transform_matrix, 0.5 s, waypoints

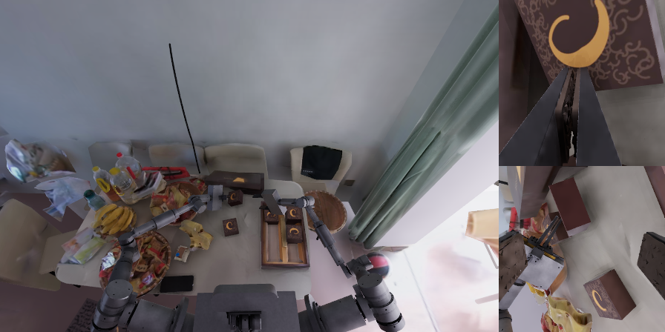R 614 -68 136, 41 70 -58, -40 -44 -81, 78. L 711 126 58, 50 -57 -66, -77 7 -64, 1. Camera -129 -16 1303, 66 0 -75, -2 -100 -1
right matrix: 0.821 -0.396 0.412 0.614 -0.563 -0.440 0.700 -0.068 -0.096 -0.806 -0.584 0.136; gripper: 0.078
left matrix: -0.407 -0.765 0.499 0.711 -0.822 0.068 -0.566 0.126 0.399 -0.640 -0.657 0.058; gripper: 0.001

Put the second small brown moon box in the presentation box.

right matrix: 0.919 -0.045 0.392 0.674 -0.332 -0.627 0.705 0.035 0.214 -0.778 -0.591 0.070
left matrix: -0.407 -0.765 0.499 0.711 -0.822 0.068 -0.566 0.126 0.399 -0.640 -0.656 0.058; gripper: 0.002
